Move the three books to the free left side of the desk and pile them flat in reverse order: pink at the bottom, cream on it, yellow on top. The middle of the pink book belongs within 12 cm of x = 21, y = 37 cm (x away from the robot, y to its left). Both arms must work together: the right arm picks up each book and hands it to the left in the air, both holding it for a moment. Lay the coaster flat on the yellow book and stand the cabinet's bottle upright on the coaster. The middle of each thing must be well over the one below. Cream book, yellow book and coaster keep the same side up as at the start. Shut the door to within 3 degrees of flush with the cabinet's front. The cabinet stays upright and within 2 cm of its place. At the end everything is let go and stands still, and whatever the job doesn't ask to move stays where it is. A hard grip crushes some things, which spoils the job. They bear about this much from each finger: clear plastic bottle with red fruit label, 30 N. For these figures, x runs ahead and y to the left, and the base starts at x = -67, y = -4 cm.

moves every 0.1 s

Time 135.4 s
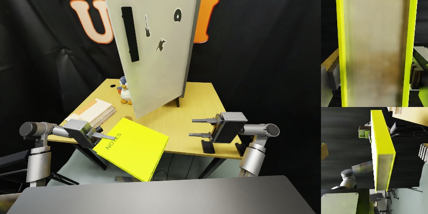C542 R528592318400504508504600499091e575629266 L449598305598503481503400500040e385627261 E498542

R497497503500504500500 L487499504
R497496504500505499500 L487499504500501501490
R497496504500505499500 L487500504
R497496503500504500500 L486500504501501501490
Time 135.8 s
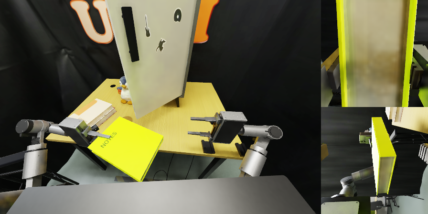C542 R527590319401505514505600499091e573629264 L443598307598504480504400500040e381625263 E498542

R497496503500504500500 L486499504
R497496503500505499500 L486499505
R497497503500505499500 L488500505500501501490
R497497504500504500500 L488500505
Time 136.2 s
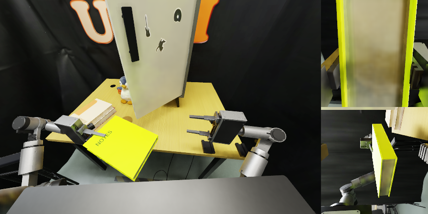C542 R526589321402506521506600499091e571629263 L438598309598505479505400499040e378623265 E498542

R497497504499504500500 L487499505500501501490
R497496503499505499500 L487499505500502501490
R497496503500505499500 L487499506
R496496504500504500500 L487499506501501501490
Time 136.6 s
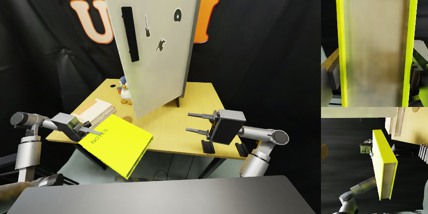C542 R524587322404506528506600498091e568629261 L432597311597506477506400499040e374619269 E498542

R496496504500504500500 L487499505
R497496503500505499500 L487499506500501501490
R497496503500505499500 L487499506500502501490
R498498502 L492499503
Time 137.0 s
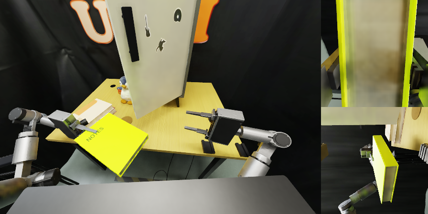C542 R523586324406507534507600497091e566629259 L427597313597507475507400499040e371616272 E498542

R497498503500503500500 L492500503
R495496505500504500500 L489500505
R495495505500505499500 L487499506500500501490
R495495505500505499500 L487499506
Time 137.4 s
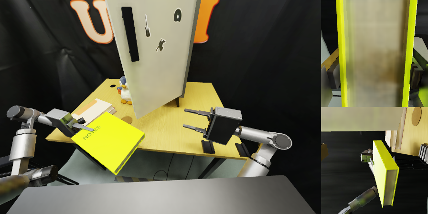C542 R521584326409508540507600497091e563628257 L422597315596508475507400498040e368613274 E498542

R495496505499505500500 L487499506501500502490
R495496506499505500500 L487499506
R495495505500505499500 L487500506
R496497503500503499500 L492500504
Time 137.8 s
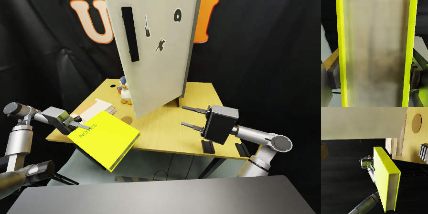C542 R519583328412509546508600496092e560628255 L417597317596509475509400498040e365609276 E498542

R495496504500504500460 L492499504
R493495507500506500460 L489500506500499501490
R492494508499506499460 L487500507
R492494508499506499460 L487499506500499501490
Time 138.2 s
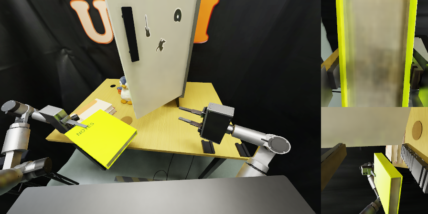C542 R516581331416510553508599494048e556626253 L413597320597510476510400498040e363606278 E498542

R492493508500506499460 L487499506500498502490
R492494507500506500468 L488500506
R492495507500506500482 L490500506500498501490
R491495508499506499493 L491499505500497501490
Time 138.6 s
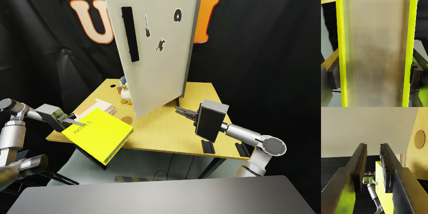C542 R513579334421511561509599493013e551625250 L408597322597512479511401498040e361603279 E498542

R491494509499506499500 L491500505500497500490
R491494509500505499500 L491500505501497500490
R491494509500505500500e497498498 L491500506500496501490
R491494509499506500500e498499498 L491500506500496501490
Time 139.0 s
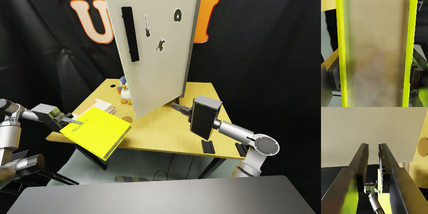C542 R509576338427512567509599492010e547623249 L405597325598512484512401499040e359602278 E498542

R494496505499504499500 L494500503
R494496505500504499500 L495500503500497501490
R491494508500505499500 L494500504500496501490
R490494509499505500500e499499503 L494500504500496500490
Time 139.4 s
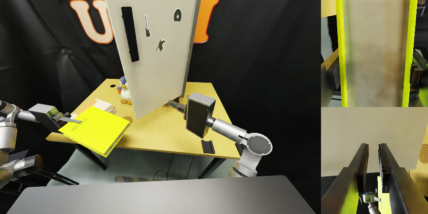C542 R506575341431514571509599490010e545622248 L403597326598513488513401499040e358602277 E498542

R491495509499505500500e502501505 L495500504500495500490
R492495509500505499500 L495500504500495501490
R492494509500505499500 L494500504500496501490
R491494508499505499500 L494501504500496501490
